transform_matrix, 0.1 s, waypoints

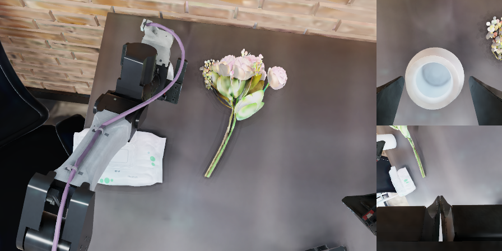R 118 -339 171, 72 18 -67, -54 -46 -71, 0. L 485 -30 74, 66 -39 -64, -50 -86 1, 86. Camera 49 -11 1056, 30 -6 -95, -20 -98 0
right matrix: 0.434 -0.536 0.725 0.118 -0.869 -0.461 0.179 -0.339 0.239 -0.707 -0.665 0.171; gripper: 0.000
left matrix: 0.558 -0.504 0.660 0.485 -0.320 -0.864 -0.389 -0.030 0.766 0.006 -0.643 0.074; gripper: 0.086

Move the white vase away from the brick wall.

right matrix: 0.433 -0.531 0.729 0.119 -0.866 -0.469 0.173 -0.340 0.250 -0.706 -0.663 0.171
left matrix: 0.542 -0.509 0.669 0.494 -0.314 -0.861 -0.400 -0.035 0.779 0.007 -0.627 0.077; gripper: 0.087
